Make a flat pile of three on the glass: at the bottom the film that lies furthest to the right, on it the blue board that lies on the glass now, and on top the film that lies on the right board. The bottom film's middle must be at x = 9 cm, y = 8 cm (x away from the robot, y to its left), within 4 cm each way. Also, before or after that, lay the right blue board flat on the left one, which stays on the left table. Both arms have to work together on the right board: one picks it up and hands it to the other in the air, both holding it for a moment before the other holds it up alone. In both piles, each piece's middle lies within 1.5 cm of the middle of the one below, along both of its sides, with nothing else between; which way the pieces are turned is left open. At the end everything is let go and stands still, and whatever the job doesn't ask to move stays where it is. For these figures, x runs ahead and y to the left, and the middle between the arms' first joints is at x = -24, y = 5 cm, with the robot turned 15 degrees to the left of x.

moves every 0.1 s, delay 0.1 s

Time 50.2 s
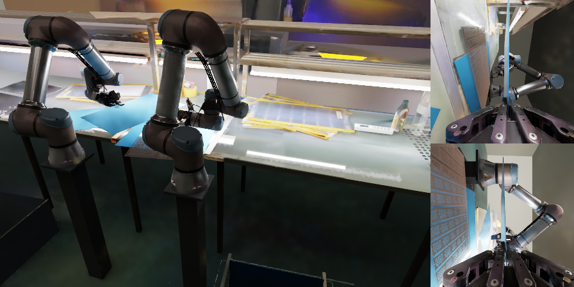C530 R428657593404497529503400500004 L377658620576499434499400501003

R500500500500500500540
R500500500500500500540
R507499498500500500528 L490498504500499501496
R514498496500500500514 L480498509
R521497494 L458498518501497502496
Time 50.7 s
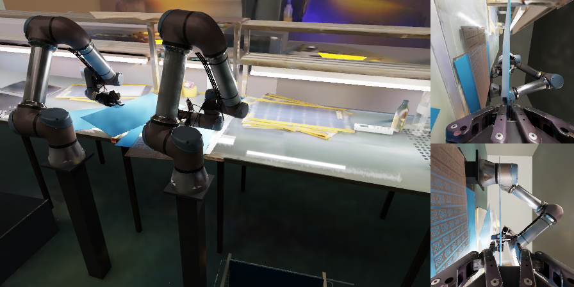C530 R429657593404497529503400500044 L376658620575499434499400501003

R525496492 L441499526502496502496
R520497494 L425500532502495503496
R514498495 L414501536502495504496
R508499497 L407502538502494505496
R504499498 L403504539503494505496
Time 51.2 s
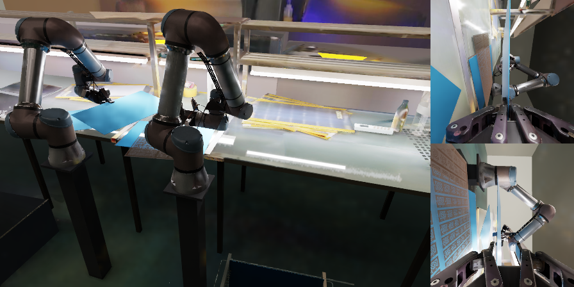C530 R434656591404497529503400500045 L359658628578502437502400499003

R502499499 L401505538503493505496
L400506537503492505496
L399507536503492506496
L399509535503492506496
L399510534504491506496
